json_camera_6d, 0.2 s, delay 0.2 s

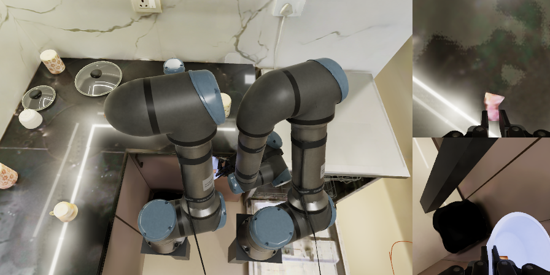R 55 165 1098, -62 51 60, -73 -66 -20, 7. L -118 -103 1168, 0 50 87, -81 51 -30, 16. Camera 977, 1 -50 -87
{"right": {"position": [0.055, 0.165, 1.098], "rotation": [-0.292, 0.557, -0.778, -0.727, -0.658, -0.198], "gripper": 0.007}, "left": {"position": [-0.118, -0.103, 1.168], "rotation": [0.587, 0.704, -0.400, -0.809, 0.507, -0.296], "gripper": 0.016}}

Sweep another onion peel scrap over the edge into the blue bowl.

{"right": {"position": [0.056, 0.165, 1.098], "rotation": [-0.292, 0.557, -0.777, -0.727, -0.657, -0.198], "gripper": 0.000}, "left": {"position": [-0.027, 0.019, 1.100], "rotation": [0.511, 0.747, -0.426, -0.860, 0.441, -0.258], "gripper": 0.017}}
